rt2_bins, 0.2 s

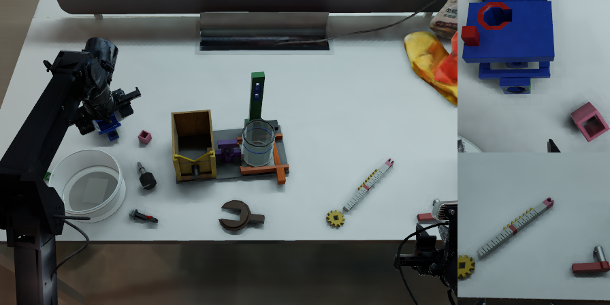R 253 -322 203, 82 6 -57, 7 -100 0, 33. L 504 303 101, 22 14 -97, 54 -84 0, 42. Camera -4 -5 852, 51 4 -86, 6 -100 0

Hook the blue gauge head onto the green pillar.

0 128 128 128 128 127 128 155 128 128 128 128 128 128 133
